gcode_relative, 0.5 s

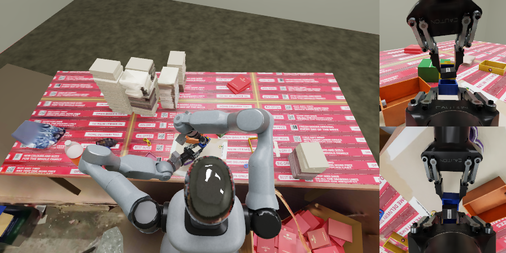R 476 -9 114, 22 -35 -91, 70 71 -11, 28. L 466 1 78, 68 -69 -26, -71 -70 0, 36. Camera -154 36 1192, 56 3 -83, 3 -100 -2

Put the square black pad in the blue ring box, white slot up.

T1 G91 G1 X-1.2 Y1.4 Z-7.5 A0.6 B0.7 C-0.5 S0.0
T2 G91 G1 X0.0 Y0.0 Z0.0 A0.0 B0.0 C0.0 S0.0
